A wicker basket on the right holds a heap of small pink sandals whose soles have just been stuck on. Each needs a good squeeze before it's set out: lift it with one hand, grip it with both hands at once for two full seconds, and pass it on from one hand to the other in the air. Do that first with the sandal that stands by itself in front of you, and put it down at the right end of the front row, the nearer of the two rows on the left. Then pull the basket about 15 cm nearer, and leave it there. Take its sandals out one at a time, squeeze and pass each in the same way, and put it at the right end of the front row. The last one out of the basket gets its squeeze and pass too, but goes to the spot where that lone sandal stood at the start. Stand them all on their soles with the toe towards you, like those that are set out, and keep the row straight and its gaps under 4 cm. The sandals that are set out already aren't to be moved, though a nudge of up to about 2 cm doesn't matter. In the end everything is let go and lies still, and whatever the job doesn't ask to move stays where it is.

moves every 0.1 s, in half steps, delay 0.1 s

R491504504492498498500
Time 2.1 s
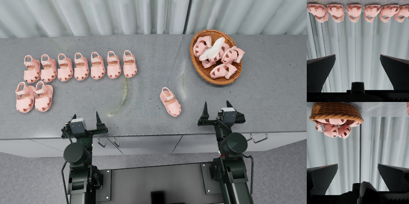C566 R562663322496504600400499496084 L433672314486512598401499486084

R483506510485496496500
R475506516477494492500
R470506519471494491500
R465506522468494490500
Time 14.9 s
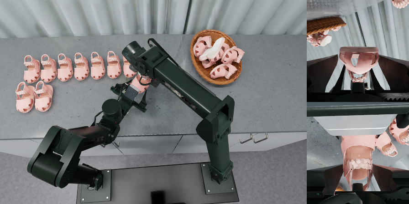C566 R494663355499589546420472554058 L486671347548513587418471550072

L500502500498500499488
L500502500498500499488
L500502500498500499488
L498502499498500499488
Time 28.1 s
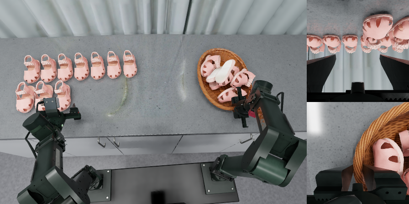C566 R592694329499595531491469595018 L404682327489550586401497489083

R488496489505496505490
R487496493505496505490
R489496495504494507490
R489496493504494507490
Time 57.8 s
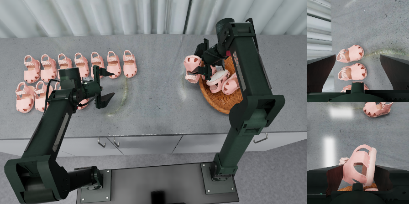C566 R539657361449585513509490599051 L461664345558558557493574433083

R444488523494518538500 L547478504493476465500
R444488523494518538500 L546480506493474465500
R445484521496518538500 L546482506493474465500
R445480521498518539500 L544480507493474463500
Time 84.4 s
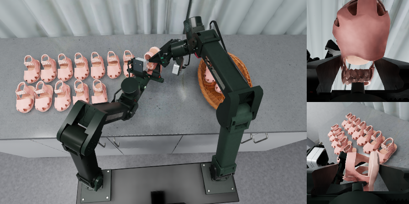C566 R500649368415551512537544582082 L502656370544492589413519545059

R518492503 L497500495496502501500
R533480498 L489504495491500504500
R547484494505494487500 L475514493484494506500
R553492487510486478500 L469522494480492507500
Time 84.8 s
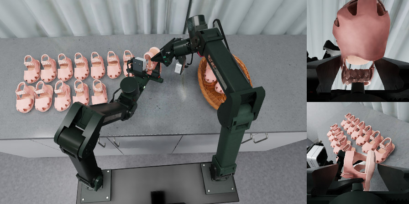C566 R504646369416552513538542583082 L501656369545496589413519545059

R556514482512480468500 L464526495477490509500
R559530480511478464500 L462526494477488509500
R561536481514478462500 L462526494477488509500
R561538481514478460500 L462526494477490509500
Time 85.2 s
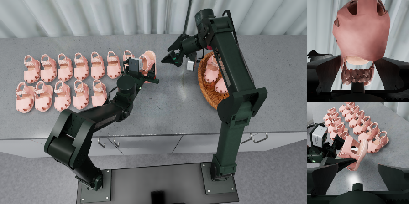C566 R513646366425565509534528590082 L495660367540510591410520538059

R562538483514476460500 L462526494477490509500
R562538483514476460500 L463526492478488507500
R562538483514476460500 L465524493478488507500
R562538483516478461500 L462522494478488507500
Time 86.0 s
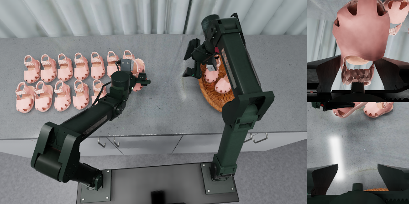C566 R533658359458591508513498599082 L483669364528539588404519522059

R565536488518476461500 L464518495480488507500
R563536489518478461500 L464516495480490507500
R564534492519478459500 L464516495479490509500
R564534494519478459500 L462518494479488509500
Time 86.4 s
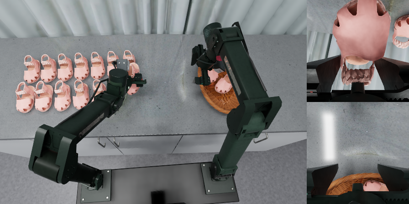C566 R544664356478597512497487599082 L477673363521553582402517514059

R564532494519476459500 L464520495481488510500
R564532494519476459500 L464522495481488510500
R566532494519478459500 L464522495479490509500
R565530496519478459500 L464522495480490507500
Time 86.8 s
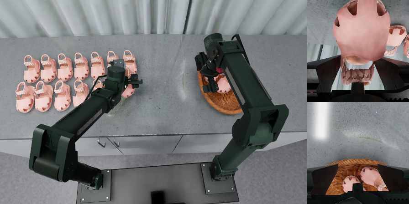C566 R554671353497598521479479595082 L471678361513564575401513506059

R565528498519478459500 L465522493480488507500
R565528498519478459500 L465524493479488509500
R564528500519478459500 L465524493479488509500
R564528502519478457500 L465526493479490509500
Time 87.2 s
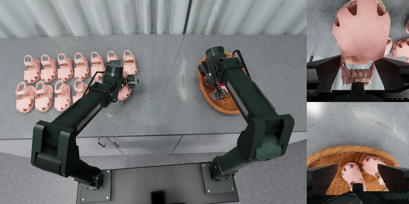C566 R564677351515594532461476589082 L465682360506575566400509499059

R563526504521478458500 L467528493479490509500
R559522505519478459500 L469528494481490510500
R541510509513486472500 L478518496488492507500
R535508509512488476500 L482516497492494506500
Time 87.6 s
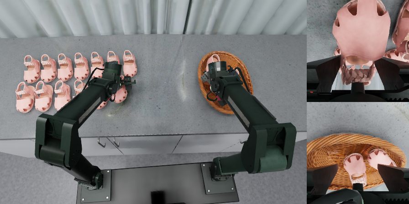C566 R573684349529585543445478580082 L460688358499583556400504494059

R535510507512490476500 L484514500492494506500
R536512505510490476500 L482516499492494506500
R529506509511492480500 L485514500495494505500
R524504510509494482500 L489512501495494503500
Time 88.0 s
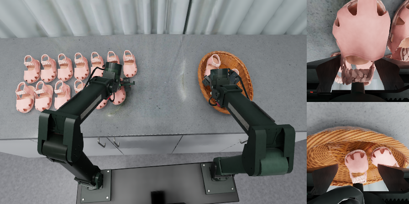C566 R578687350534579550437480575082 L458691357496586551400501491059

R523504508508494484500 L491508502497496503500
R521504506508496486500 L491506502
R519504507505496487500 L493506502
R518502511505498489500 L493510504
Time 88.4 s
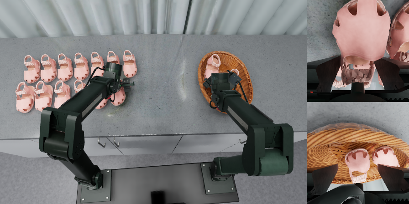C566 R580689351537575555432482571082 L458693357495587549400500490059

R516502508504500491500 L493508502
R512500503504500493500 L494504500
R510498503502502494500 L495500503
R508496500 L495500503
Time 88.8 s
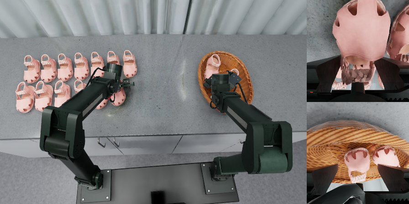C566 R581690352538573557430483569082 L457695358495587549400500490059

R508496500 L495500503
R508494502 L496498501
R508494502
R506494502
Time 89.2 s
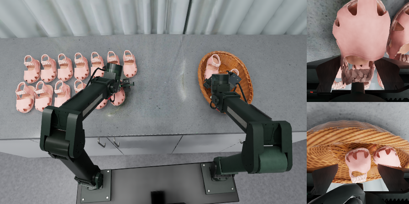C566 R582690351539573556431484570082 L457695358494587550401499489059

R503496503
hold
hold
hold
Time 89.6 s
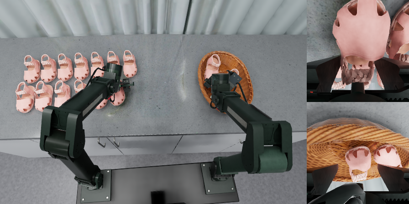C566 R582690352540572556431484570082 L457695358494587550401499489059

hold
R508514510 L500508500498498499500
R513526520 L498516501496496499500
R514530524 L498522501494496500500
R510526523 L499518502
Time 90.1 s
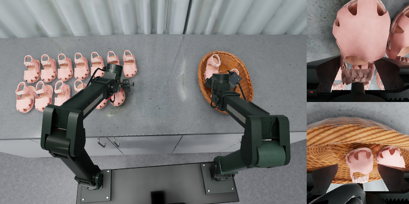C566 R584693354542572555431485571082 L457697358493587548401499488059

R507520520 L501510502
R506518518 L501508502
R502514515 L501508504
R501514513 L501510502
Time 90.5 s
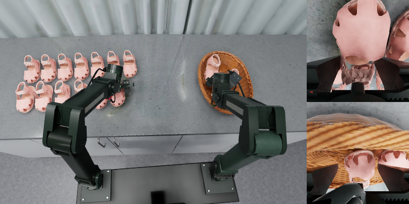C566 R587697357542572556431485571082 L456699358492588547401498488059

R501512511 L500510500
R500508508 L501506498
R498508508 L501506498
R500512508 L501508498
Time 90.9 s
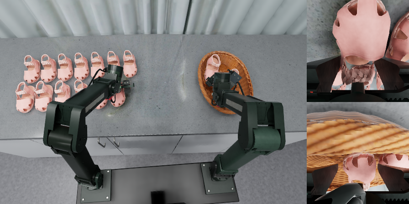C566 R587698359542572556431485571082 L456700358492588547401498488059

R500512506 L500508500
R497506503499498502494 L500506500500498500515
R495502503499498502494 L500504500500498500515
R496502501499498502488 L501504498498500499511
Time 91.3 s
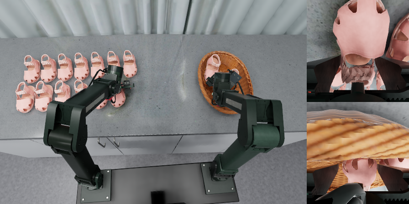C566 R588699360542572556431485571079 L456700358492588548401498487067

R496504501499498502488 L502504499
R496504499499498502488 L502504499
R497504497498498501488 L502502499
R497504497498498501488 L502500501
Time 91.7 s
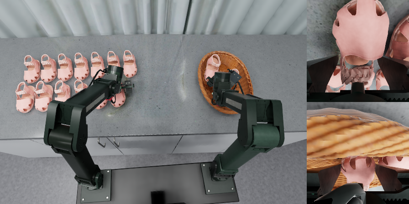C566 R588699360541572556431484571068 L456701358492588547401498487073

R497504497499498502488
R496504499499498502494
R496504499499498502494
R499504498498500501494
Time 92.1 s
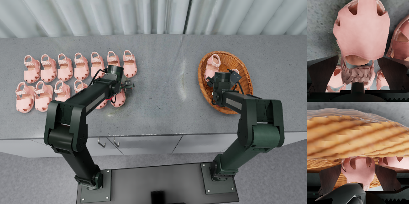C566 R588699360541572557431484570067 L456701358492588547401498487073

R499502498498500501504
hold
R499504498
hold
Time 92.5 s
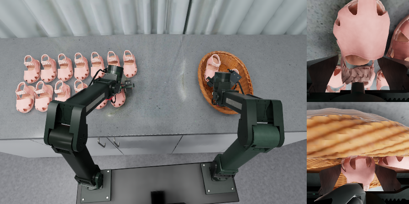C566 R588699360541572556431484570067 L456701358493588547401498487073

R490476497 L502478486
R484452498 L505454474
R480420499501496496500 L517426467500500494500
R481396503506494491500 L524414463497502489500
R471406501507484481500 L538412473494502484500
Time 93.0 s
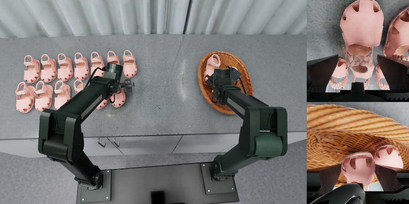C566 R584691359538574556428485568067 L458691354495588547401501488073

R461426498505478474500 L548416482492504481500
R455450497503474472500 L553430487492504483500
R455460497505474472500 L550436490492502483500
R471472501506484479500 L537458493495502488500
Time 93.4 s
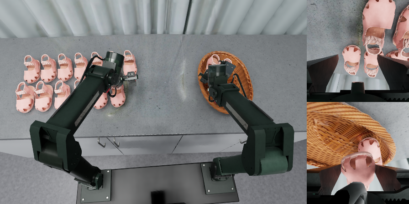C566 R574680357536569563416494554067 L467674352506589545401511490073

R467476502508484477500 L536464497493502488510
R456476501509478473500 L544456499493502488510
R468476504509484480500 L533466500496502491506
R467476506511484482500 L538470497495502488500
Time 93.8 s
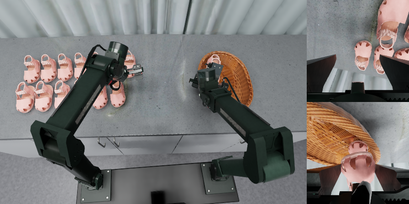C566 R565679356533566568408505540067 L474666353514590542402519491082

R456478503510480478500 L547466502491502485500
R438480500511474474500 L565456504492504481500
R438480500511472472500 L567460503491504479500
R438476498511474474500 L568468501489504479500
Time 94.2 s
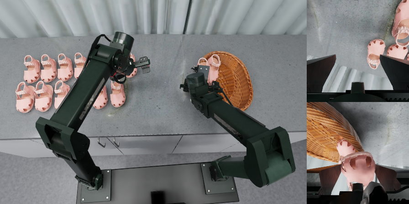C566 R554679354528561574404517523067 L484658355523589539404528492083

R438474498511474474500 L569472504490504477500
R436470498510474476500 L572476502490504477500
R441470497510476476500 L571478504491504477500
R465472501510486486500 L548488500494504484500
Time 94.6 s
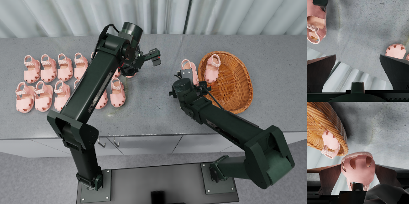C566 R541678352521557580405532503067 L497652357537587534409542492083

R470468505511490488500 L541492500493504486500
R468462504511492490500 L540492504495502486500
R464462503511490490500 L543492503495502486500
R477466502510494492500 L537494501495502488500
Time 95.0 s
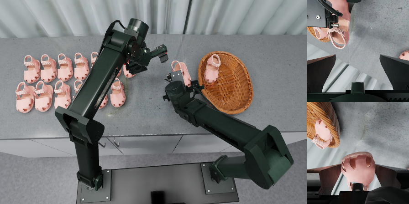C566 R533675350516554582408540492067 L505650357546584530414550492083

R485468502508498494500 L531496502496502491500
R489466503509500496500 L525498500498502493500
R491468504509502498500 L521498499498502493500
R495472505508502500500 L516498502500502494500
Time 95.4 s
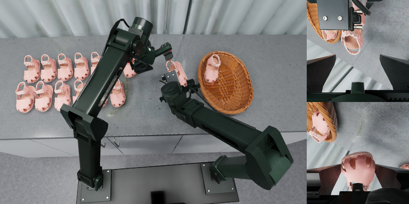C566 R529673349515553583411544488067 L510649358551582528417555492083

R496470507508502500500 L515498504500502494500
R494468507508502500500 L517498505
R493466504510502501500 L520498503499502496500
R497472505510504501500 L516498500
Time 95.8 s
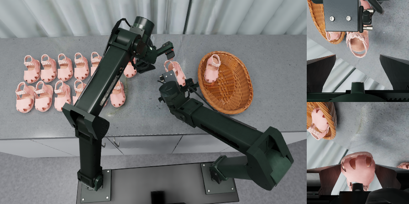C566 R528671349514553583412545486067 L512649359554580527418557492083

R502476509510506501500 L509502498
R504478509508506502500
R504478509508506502500
R502480509510504503500
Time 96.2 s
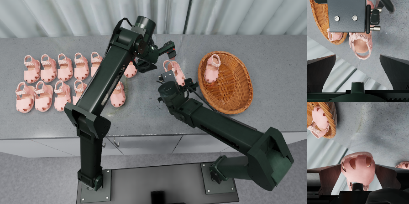C566 R527670348514553584412546486067 L513649359555580526419558492083

R502480509509504504500
R502484507507504504500
R501492502
R499494502
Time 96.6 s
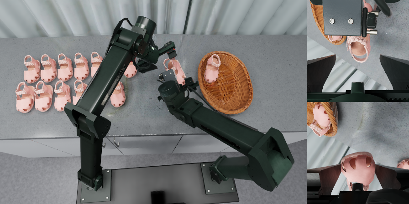C566 R527669349514551585412545488067 L513649358555580526419558493083

R499496502
hold
hold
hold
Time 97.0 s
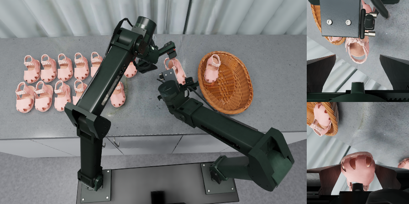C566 R527668350515550585411545489067 L514649358555580526419558493083

hold
L508514502499498498500
L515530504497494497500
L525540508
L528536513
L519522513
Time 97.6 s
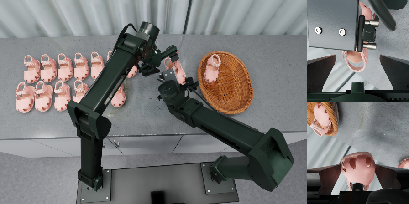C566 R527668350515550585411545489067 L517655359555579525420559490083

L515524514
L513524514
L515526512
L512522509
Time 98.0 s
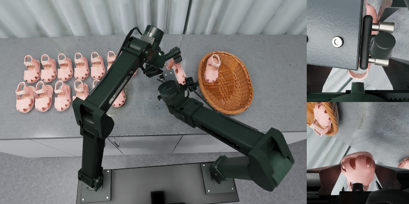C566 R527668350515550585411545489067 L521660361556579526420560490083

L510518509
L506516510
L506516508
L503510505
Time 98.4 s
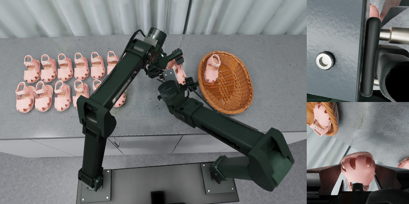C566 R527668350515550585411545489067 L523663362556579526420560490083

L505510505502498501494
L504512507502498501494
L504510507500500500488
L501506504499500502488
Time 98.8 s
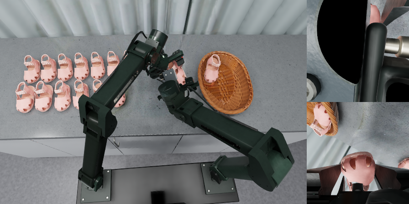C566 R527668350515550585411545489067 L524664362556579526421560490076

L499504504501500502488
L497498503501498502488
L498498501501498502488
L494500500499498502488
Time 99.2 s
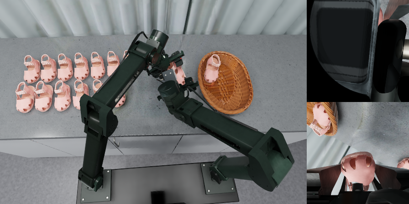C566 R527668349514550585411545489067 L525665363556579526421560490061

L493502502499498502488
L496500501499498502488
L496500501499498502494
L496502501499498502494
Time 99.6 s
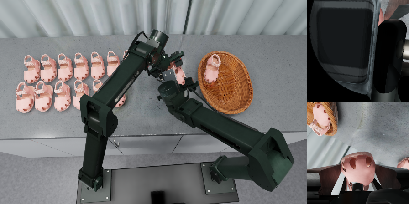C566 R527668349514550585411544489067 L525665363556579526421560490059

L496502501499500502494
L496502501499500502504
hold
hold
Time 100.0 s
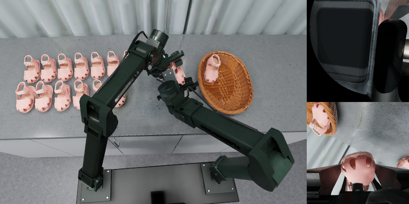C566 R527668349514550585411544488067 L524665363556579526420560490059

hold
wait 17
R502498501501500498517
R502498501501500498517
R500500500500500500511
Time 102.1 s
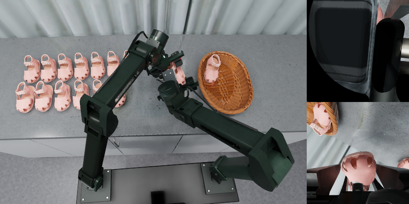C566 R527668349515550585412546489077 L524665363555579526420559490059

R494502500 L502496499
R494502500 L502496499
R494502500 L502496501
R496502499
R492492483 L502498499
R490484466
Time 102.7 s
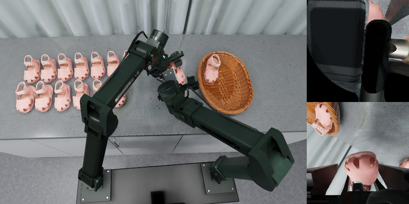C566 R528668349516550585412546490083 L524665362555580526420559490059

R505472458493504511500 L489508501499500504500
R519470457487506517500 L477516500498500508500
R541486484480510522500 L462530496494502515500
R554502508477510525500 L452538494491504518500
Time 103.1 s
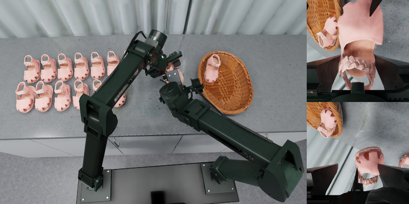C566 R531662343516553583409540492083 L521667363552582525418556489059

R552516524476504527500 L453538492491506520500
R544516530479502526500 L455534490491506518500
R540516535479500524500 L455530490491506518500
R538518537481498524500 L453526492491504518500
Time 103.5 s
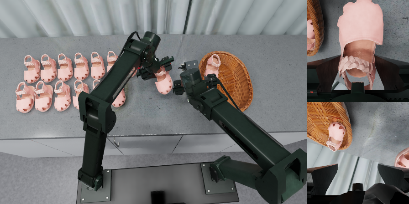C566 R545663349516565574403526498083 L510674362541590519411543487059

R537518539482498522500 L449526491491504520500
R535516540482498522500 L449522491491504520500
R535516540484498523500 L446514492490506522500
R535518540484498523500 L444508492488506522500
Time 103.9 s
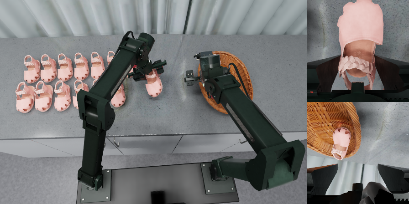C566 R556665357512574566401514502083 L499679361528595512405529486059

R535520542484498523500 L443498489488504522500
R534518544484500523500 L443492487489504520500
R532520543486500523500 L445498488488504522500
R530520543486500523500 L445508488488504522500
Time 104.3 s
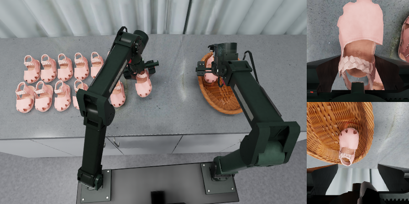C566 R567668366507581558400503507083 L488678360514599506402515487059

R532522543486500523500 L458532487489504520500
R531524541486500523500 L471544491490504514500
R510518525489496518500 L489534495494502507500
R501518521490494516500 L498532499497502503500
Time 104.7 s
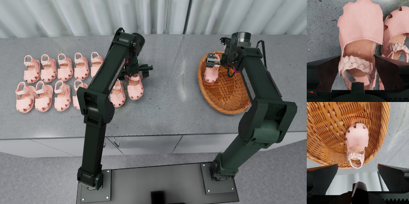C566 R578672374501586551401494514083 L480683358502600499401502488059

R500516525492496516500 L504532501
R504520524492498516500 L504534499499500502500
R501520519492498514500 L506528500
R492516516494496515500 L508522500
